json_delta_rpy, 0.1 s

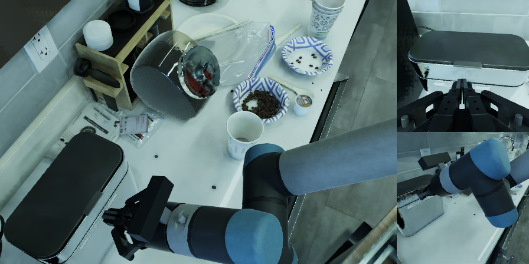R 448 545 206, 74 43 -52, 50 -86 0, 2. Camera 194 566 834, 40 -34 -85, -65 -76 0

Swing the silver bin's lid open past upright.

{"arm": {"position": {"x": 1.5, "y": 0.6, "z": 1.0}, "grip": 0.00}}
